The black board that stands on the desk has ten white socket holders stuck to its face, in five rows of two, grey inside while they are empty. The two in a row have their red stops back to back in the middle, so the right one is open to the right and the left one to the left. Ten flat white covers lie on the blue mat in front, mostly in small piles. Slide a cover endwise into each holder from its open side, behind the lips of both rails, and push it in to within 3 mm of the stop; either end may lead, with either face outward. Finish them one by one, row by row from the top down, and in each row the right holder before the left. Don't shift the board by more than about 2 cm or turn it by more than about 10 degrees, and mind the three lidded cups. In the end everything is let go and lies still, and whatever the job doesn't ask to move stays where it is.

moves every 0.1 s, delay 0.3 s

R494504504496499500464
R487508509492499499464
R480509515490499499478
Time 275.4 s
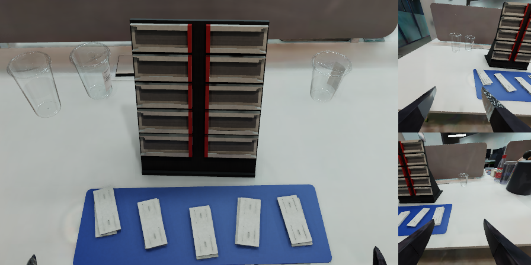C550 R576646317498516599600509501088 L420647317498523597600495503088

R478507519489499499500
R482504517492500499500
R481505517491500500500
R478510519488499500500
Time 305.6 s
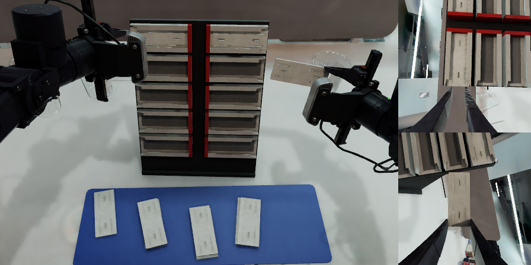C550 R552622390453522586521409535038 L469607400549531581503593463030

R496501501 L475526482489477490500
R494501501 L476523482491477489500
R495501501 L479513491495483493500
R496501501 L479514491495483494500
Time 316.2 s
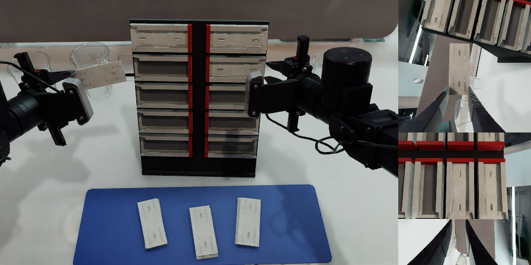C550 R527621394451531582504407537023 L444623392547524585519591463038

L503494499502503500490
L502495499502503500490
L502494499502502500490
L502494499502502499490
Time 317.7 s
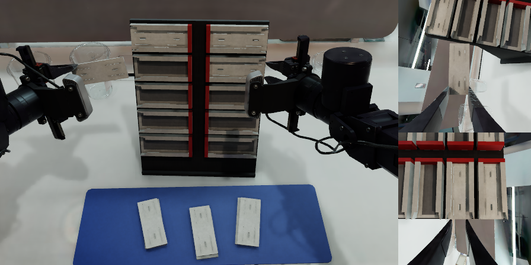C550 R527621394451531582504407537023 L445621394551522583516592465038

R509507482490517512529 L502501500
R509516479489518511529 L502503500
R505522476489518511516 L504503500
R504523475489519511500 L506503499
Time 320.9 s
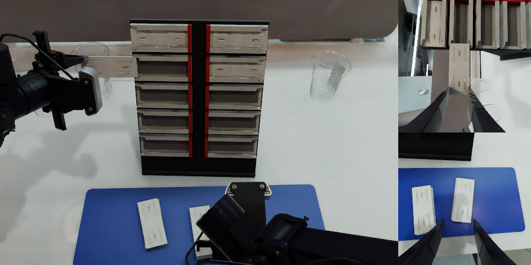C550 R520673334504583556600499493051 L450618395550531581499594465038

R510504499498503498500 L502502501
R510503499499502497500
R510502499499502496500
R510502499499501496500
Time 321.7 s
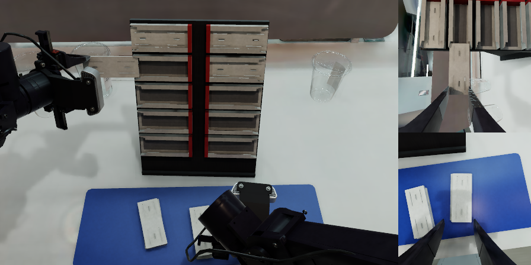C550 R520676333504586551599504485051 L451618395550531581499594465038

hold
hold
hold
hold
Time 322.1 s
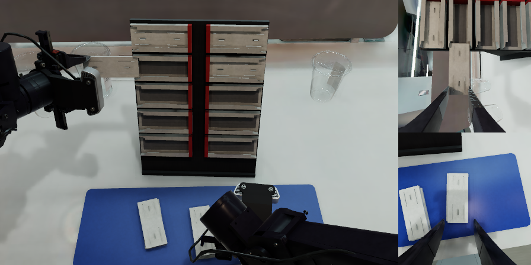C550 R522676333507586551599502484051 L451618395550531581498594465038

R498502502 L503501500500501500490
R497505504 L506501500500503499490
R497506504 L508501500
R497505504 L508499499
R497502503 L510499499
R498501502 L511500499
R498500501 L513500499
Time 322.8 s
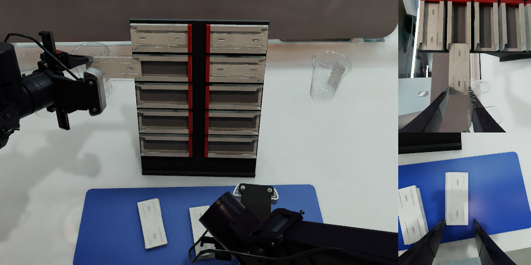C550 R522678333507586551599501484051 L452619395551531580498594465038

R498500501 L513500499
R498500501 L514500499
L514500499
R499500501500500500475 L514500499
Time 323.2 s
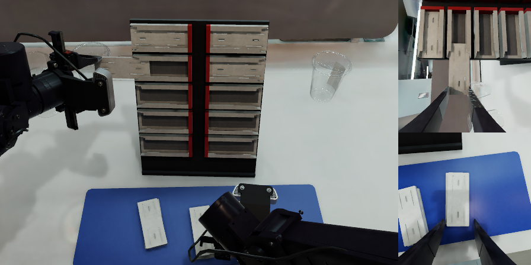C550 R522678334507586551599501484051 L457619395552531580498594465038

R499500501500500500475 L514500499
R499499500500500500487 L514500499
R500498500500500500489 L513500499
R500493500502496497489 L511500499
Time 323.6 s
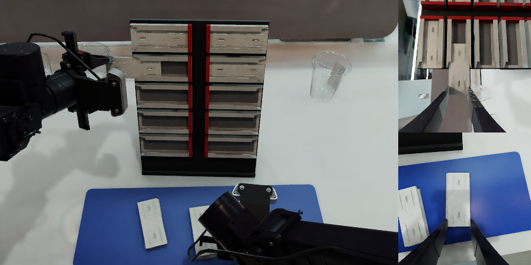C550 R521678334507586551599501484039 L462619395552531580498594465038

R500489500505493494489 L510500500
R502483501509489491490 L510500500
R503481503511486489490 L509500499
R508479509512484488490 L505500499500501499515
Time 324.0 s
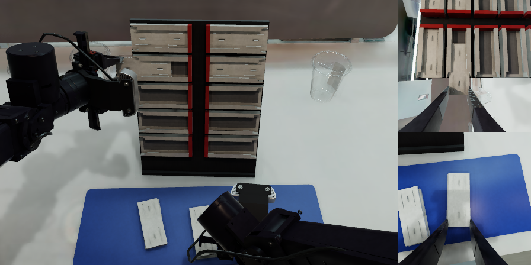C550 R521677334507585553599500487038 L466619395552531580498594465038

R511478513512484488490 L502500500500501500515
R517478518512484488490 L491501501500501500511
R519478521512484488490 L481501502
R520478523512484488490 L478501503
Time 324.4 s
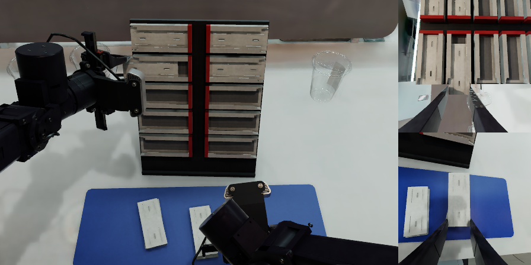C550 R523670336507576564599487504038 L469619395552531580498594465046

R520478523512484488490 L482502504
R518478522512483488490 L493502502499501499472
R516478521512482488490 L500502500499501499472
R516477522513482488490 L506501499499501499483
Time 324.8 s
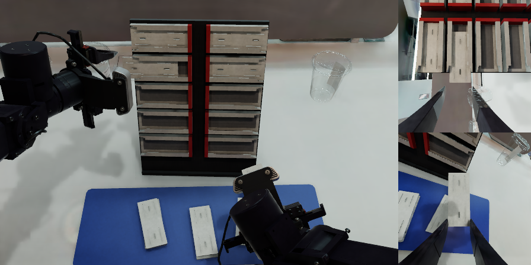C550 R531663344504565575594471520038 L462619396552530580498594466052

R516477522513482489490 L509501498
R515476522512482489490 L511501498
R514476521512481489490 L510501499
R514476520513481488490 L510500500
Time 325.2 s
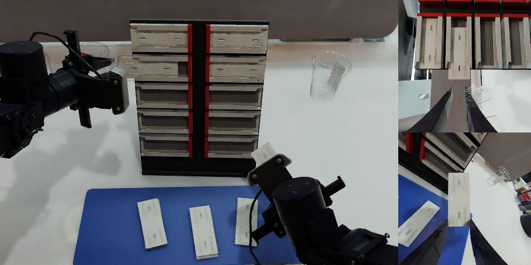C550 R539656352498554584582453532038 L462619397552531580498594466025

R514477520513481488490 L509499500
R513477521513481489490 L508499500
R511477522513481489490 L507499500
R507479525513481488490 L506499500
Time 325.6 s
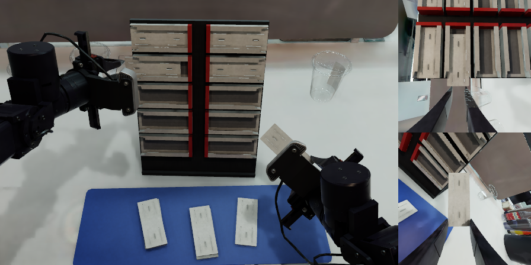C550 R546649361487543589567438540038 L466620396553531579497594465025

R505480527514481488490 L505499500
R503482526513482489490 L504500500
R500484523511485491490 L503500500
R498487519509487493490 L503499500
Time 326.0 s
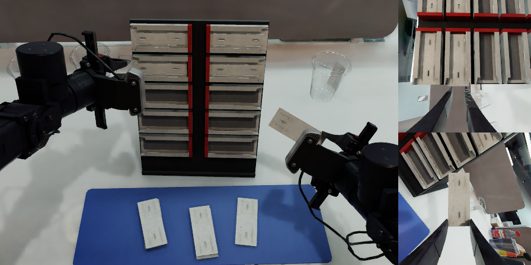C550 R552642370474534590548423542038 L469620396553531579497594465025

R497491510506491496490 L503499500
R497492508506492497490 L502499499
R497491509506492497490 L502499499
R498491510506493497490 L502498499
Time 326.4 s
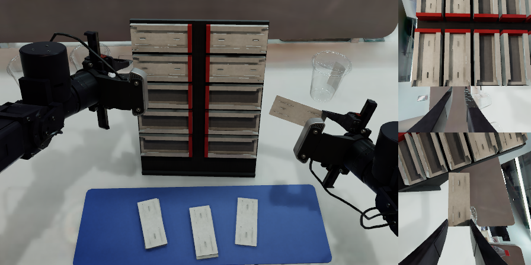C550 R553639379463528589533415540038 L470620396552531580497594465025

R498492508505494497490 L502498499
R498493507504494497490 L502499499
R499493507504494498490 L502499499
R499494507504494498490 L502499499
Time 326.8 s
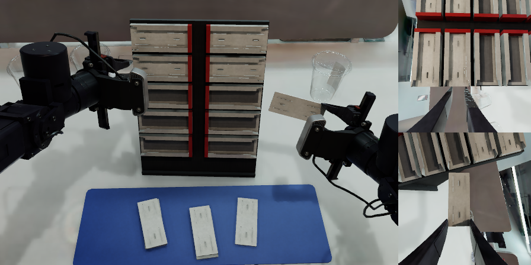C550 R553637382458525587527412538038 L470620396552531580498594465025

R498495505503495498490 L502499499
R497495502503496499490 L502500499
R497496500502497500490
R497497499
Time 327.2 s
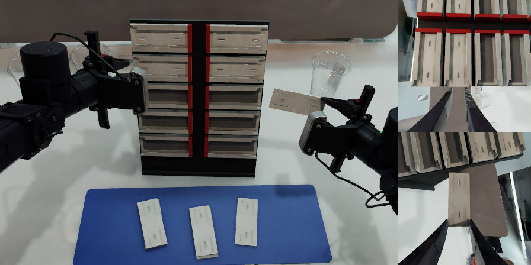C550 R553636385455523586522409536038 L470620396552531580498594465025

R497496499
R497496499
R498496500
R499497500
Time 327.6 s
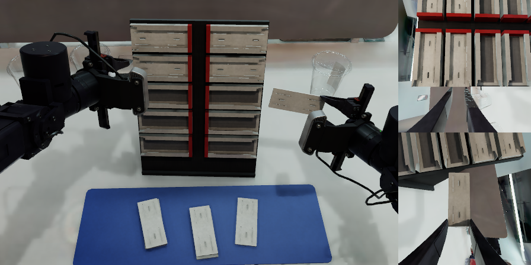C550 R553636385454523586521409536038 L470620396552531580498594465025

hold
hold
R499499500 L499499498499498498500
L497499496497495496500
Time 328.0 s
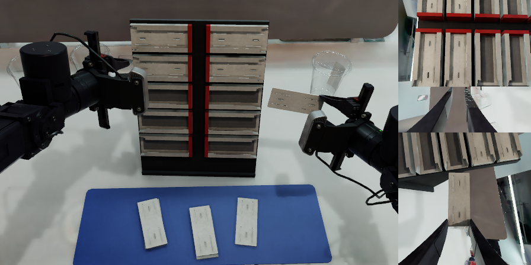C550 R552635385453522585521409535038 L470620396552531580498594465025

R498500500 L493498492494490493500
R497501500500501501490 L490498490492486491500
R496501500 L491503486491483490528
R497502500 L486510486490479491528
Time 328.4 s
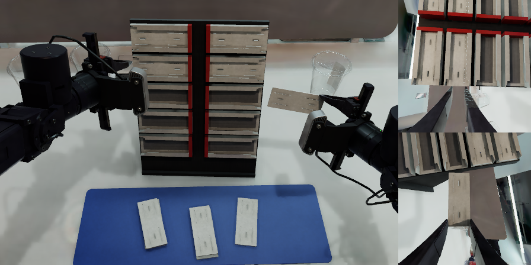C550 R552635385453522585521409535038 L469620395550531581503593463024

R496504500 L488516483490478491517
R494505500 L491518481491478490500
R493505500 L492519480491478490500
R494505501 L491518480491478490500
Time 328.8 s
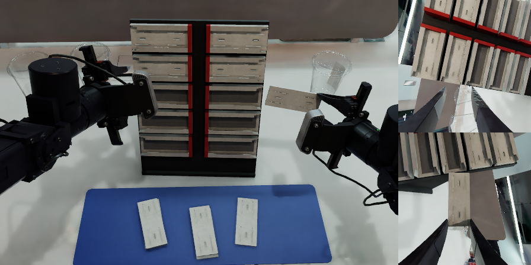C550 R551634385453520586521408534038 L470622388541535584521586454051

R496504501 L491518480492478490500
R497503501 L491519479492478490500
R499503501 L491520479491478491500
R499503501 L491519479491477491500
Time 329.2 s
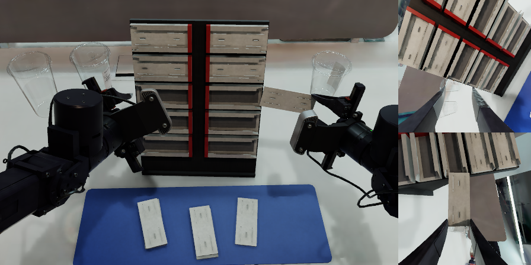C550 R548635385452521585521408534038 L472630379529541586542576450052

R500504501 L490522478491477491500
R500505500 L489523477491478491500
R500506499 L489522477491478492500
R500506499 L490522477491478492500
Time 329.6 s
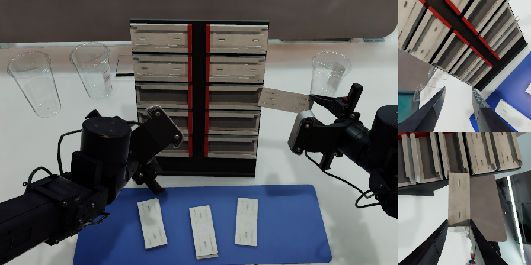C550 R548635386453521586521408534038 L473637370517548586562562453052

R499506499 L490523477490478492500
R499505500 L490523477490477492500
R498505500 L490524477491477493500
R498504500 L490524477491478493500
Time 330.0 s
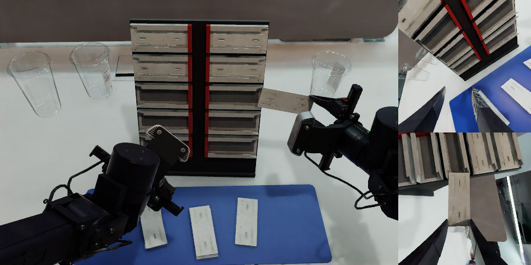C550 R548636386453520586521408534038 L474646360507556582579547461052

R499500501499499497490 L490523478491478493500
R500498502499499494490 L490523478492478494500
R500496502498498491490 L490523478492479494500
R500495501498497491490 L490520481493480495500
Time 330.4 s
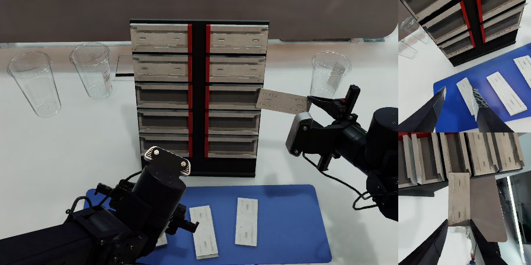C550 R547636386453521586521408534038 L476656350499567574592530474052

R500497500499498494490 L489512489496485498500
R500499500499498495490 L489511492496486498500
R499497501499498494490 L489512494495485498500
R499496501499498495490 L490512494495487498500
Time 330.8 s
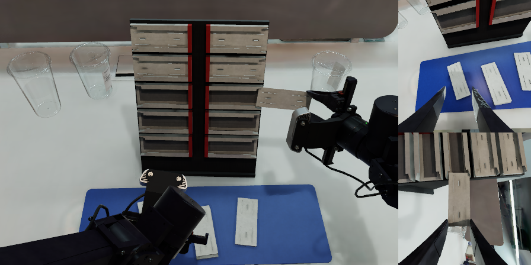C550 R547634387452526584512407535038 L476665341494576565598516491052

R500499499499499497490 L489511497495487498500
L489509500495488498500
L488509501496488499500
L487507501497490501500
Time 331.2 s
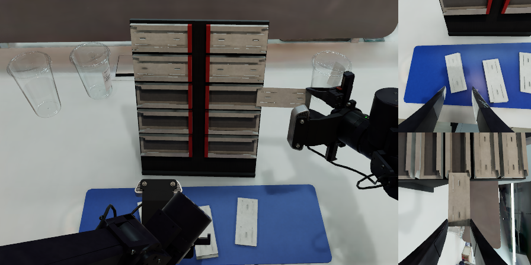C550 R547633387452529583506407535038 L476669337492581558600507504052

L488507502497490501500
L488507503496490500500
L487507503496490500500
L487504502498493502500
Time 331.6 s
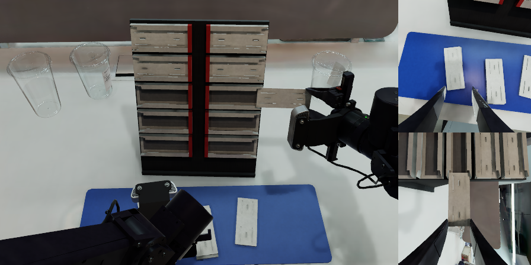C550 R547633387452529583505407536038 L477673336492585552599500514052

L487501502500496504500
L487500503501497505500
L487500503501498506500
L487500503501498506500
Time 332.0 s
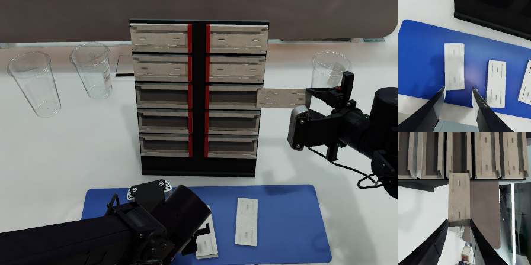C550 R547633387452529583505407536038 L477675336493588548598496522052

L487500503501498506500
L490500503501498505500
L493500503501499503500
L496500502
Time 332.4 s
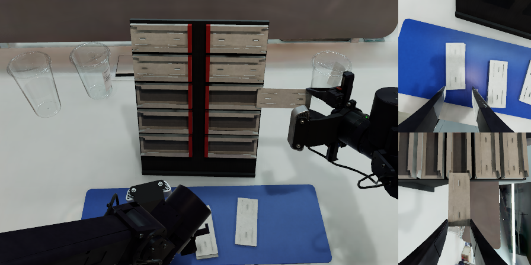C550 R547633387452529583505407536038 L476675336492588547597497523052

L498500501
hold
hold
hold
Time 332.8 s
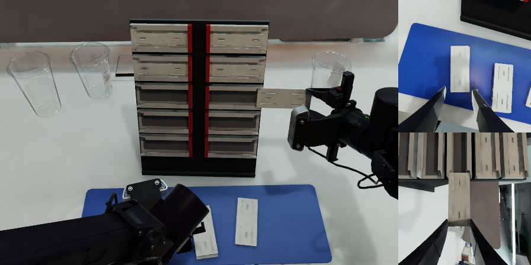C550 R547633387452530583505407536038 L473675336489587548597500524052

R498500501 L501504500500499500500
R496499502500498501490 L502509500500498500500
R493499502 L502509500
R492500502 L502506500
R489501502 L502502500
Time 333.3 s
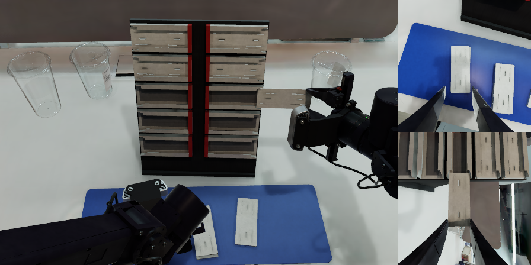C550 R546633387452530583505407536038 L473676336488587548597501524052

R487501502
R485500502
R484499502
R483499503
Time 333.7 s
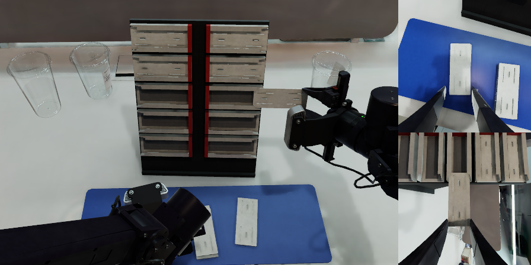C550 R544633387452530582504407536038 L473678336487587548597501525052

R484500503
R484500503 L500501500500500500476
R485500503 L500501500500500500476
R485500503 L500499500500500500486
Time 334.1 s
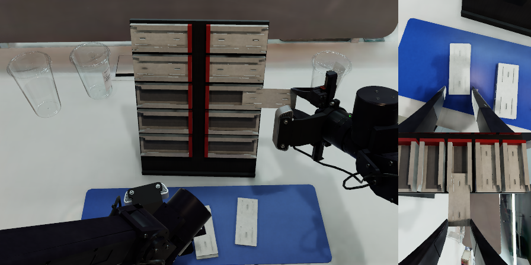C550 R539633387451530582504407536038 L474678336487587548597500525052

R486500503 L500497500500500500490
R487500503 L500493500503504503490
R489500503 L500489501505508505490
R490500502 L499483503508512508490
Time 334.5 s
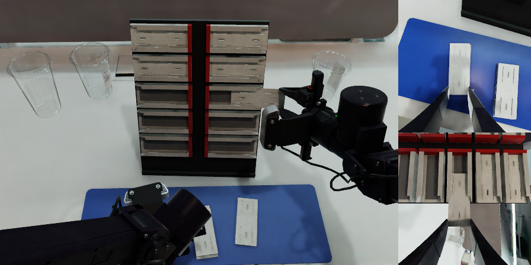C550 R534633388451530582504407536038 L474678336487587548597500526038

R490500502 L499480505510515510490
R492500502501499501514 L495478509512517511490
R495500502500499501514 L491478514512517511490
R507501502500500501510 L487477520512517511490
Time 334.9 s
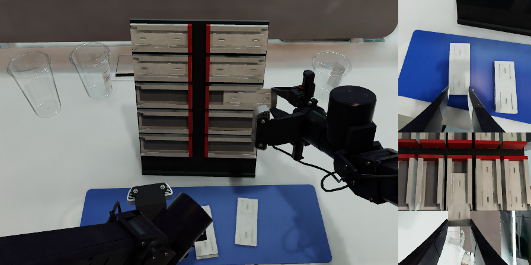C550 R530633388451530582504407536038 L473674337486583554599506515038

R516502502 L484476523512517511490
R519502502 L483476524512517511490
R518499503 L485476524512518511490
R509497503502500500471 L486476524512518511490
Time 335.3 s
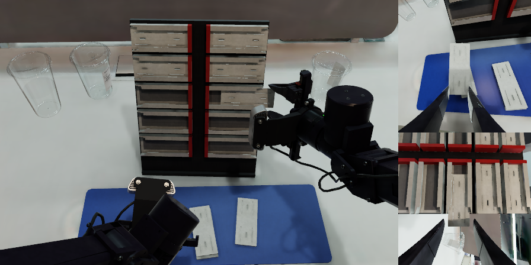C550 R530633388449529581504407536051 L470666342488573567598520496038

R500498502501499500471 L487476524512519511490
R494499501501499500484 L487476524512519510490
R491500501 L488476524513519510490
R489500502 L489475523513520510490
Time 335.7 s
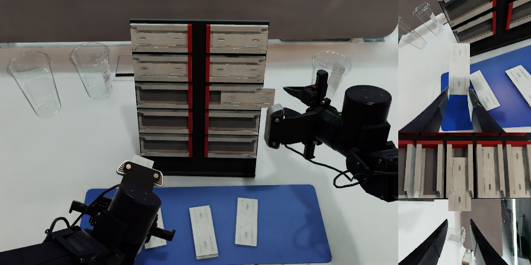C550 R536634389450530582505407536032 L462658350492562578591536481038

R490501503 L489474523513520510490
R490500504 L488473523513520510490
R490500504 L489474523513520511490
R490500504 L489474522513520511490
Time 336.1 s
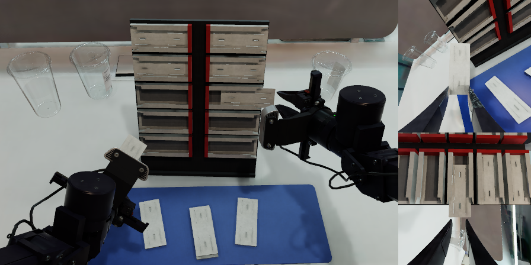C550 R533634388449529581504407536023 L456651358502551586580551468038

R492500503 L489474522513520511490
R494501503 L491475523514520511490
R495501503 L493477524514521511490
R496501503 L496480526514521511490
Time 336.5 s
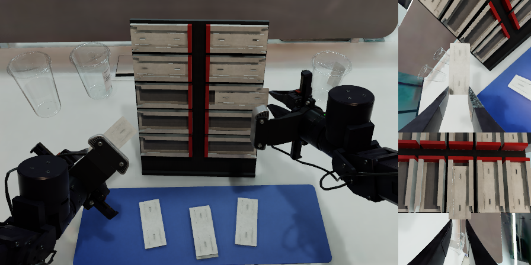C550 R529634389449529581504407536023 L449644366514541590563566460038

R496501503 L497481528514520510490
R498501503 L500485527513519510490
R499501503 L502487523512517509490
R500501503 L504489518510515507490
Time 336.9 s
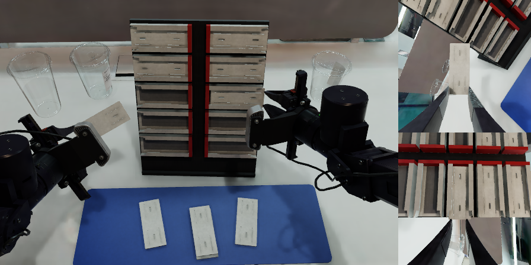C550 R527634389449529581504407536023 L445638375529532590544579458038

R500501503 L504491510507510504490
R500500503 L503491508506508503490
R501501502 L503491510506508503490
R501501501 L502492510506507503490
